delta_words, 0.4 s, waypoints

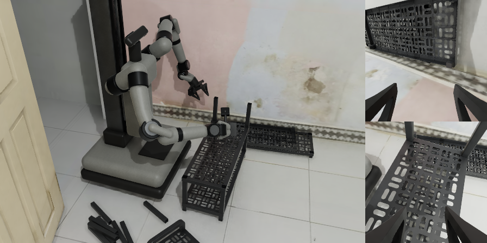R 220 1093 1526, 9 58 81, 99 -9 -5, 45. L 129 1167 1988, 56 81 -17, -78 58 24, 66. Camera 1451, 0 56 83, 100 0 0

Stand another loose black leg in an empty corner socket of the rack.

R left 111 down 14 near 123 tipnear 9 ccw 13 tipright 1 L right 0 tipaway 0 close 1
